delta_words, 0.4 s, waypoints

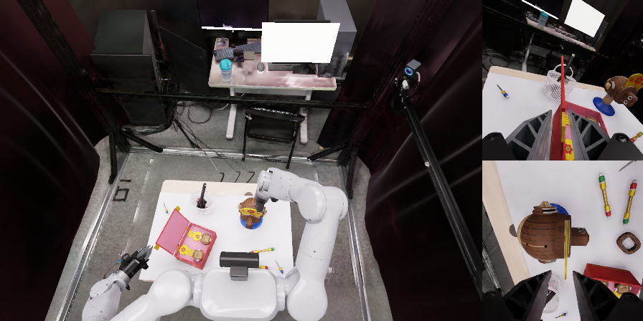R 66 1179 515, -19 98 3, -18 0 -98, 22. L -430 1263 330, 47 31 83, 85 -41 -33, 17. Camera 1518, -1 84 54, 100 1 0

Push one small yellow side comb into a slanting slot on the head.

R right 0 L left 52 up 36 near 1 tipleft 1 open 1
